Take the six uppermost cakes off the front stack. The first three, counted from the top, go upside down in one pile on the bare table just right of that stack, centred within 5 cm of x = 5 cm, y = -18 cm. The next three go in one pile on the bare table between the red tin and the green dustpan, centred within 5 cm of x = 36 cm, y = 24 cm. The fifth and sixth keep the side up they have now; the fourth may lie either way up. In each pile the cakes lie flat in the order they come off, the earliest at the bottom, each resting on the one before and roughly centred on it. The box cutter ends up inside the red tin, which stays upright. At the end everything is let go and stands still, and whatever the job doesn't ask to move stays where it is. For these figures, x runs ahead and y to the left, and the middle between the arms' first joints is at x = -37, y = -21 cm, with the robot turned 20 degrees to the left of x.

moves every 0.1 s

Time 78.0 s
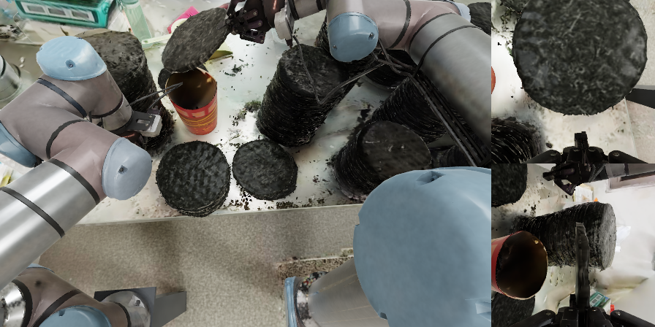C564 R486592382414549513451413503007 L437644322500600500486500401000

R485520535496501493493
R474532556494502489493
R461547577492503485493
R449562592492505482493
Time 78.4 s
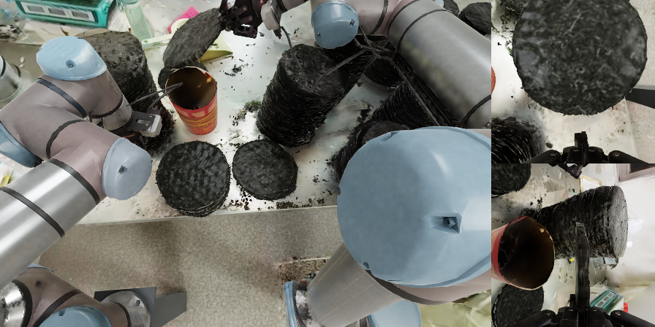C564 R481598394418556512444417507007 L437644322500600500486500401000

R457553574493504485493
R448564578494506484493
R440574579495508484493
R430586581496510483493
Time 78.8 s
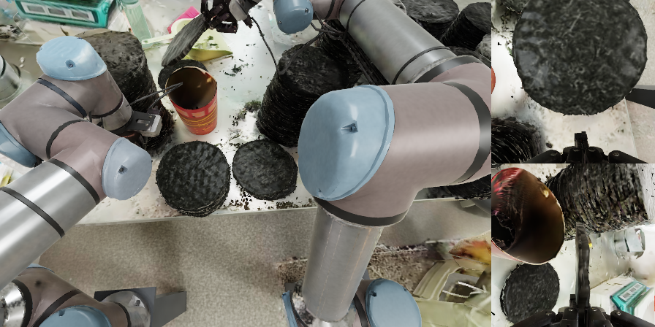C564 R468614413428568512434427515007 L437644322500600500486500401000

R443570563497508486493
R441574557498509487493
R443572549499509488493
R446568541499508490493
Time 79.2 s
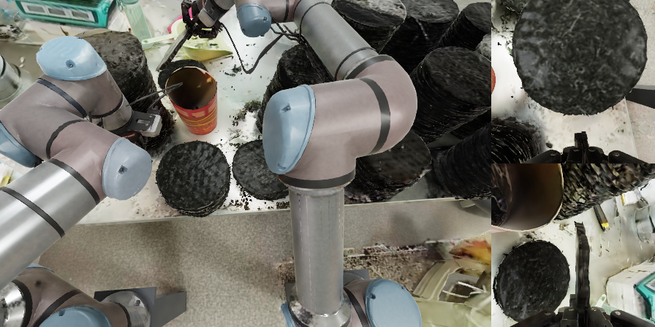C564 R453631428437576516427435521007 L437644322500600500486500401000

R456556532500507492493
R470539520500505495493
R482524511500503497493
R491513506
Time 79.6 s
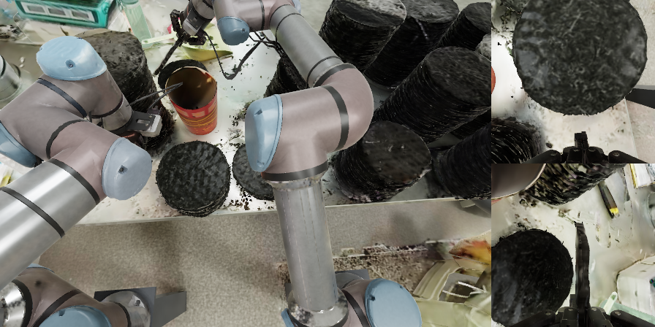C564 R445642434442579519425439525007 L437644322500600500486500401000

R495507503
R498504501
R499503500
R500502500
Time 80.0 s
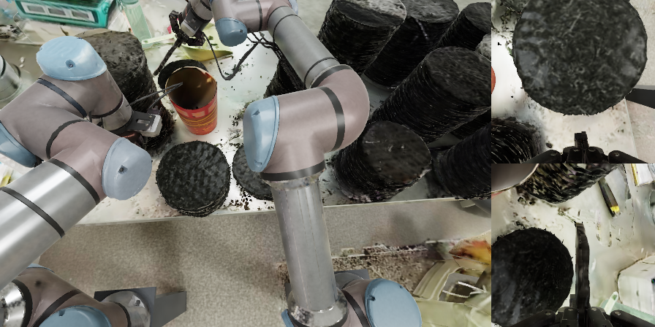C564 R444643435442579519425439525007 L437644322500600500486500401000

hold
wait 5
R500506499 L494500499501500500540
R500511499 L489500499502499501540
R500516499 L483501498503499501540
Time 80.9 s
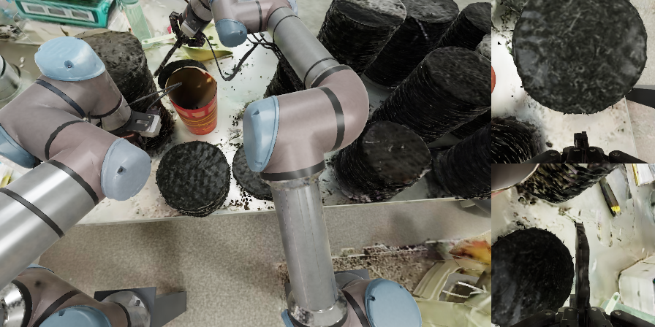C564 R444644435442580519425439525007 L436644322500600500486500401000

R500519500 L479501497503499501540
R500517500 L480501497503499501540
R503515499499500498493 L479501496503499500540
R507513498499500496493 L478501496503499501537
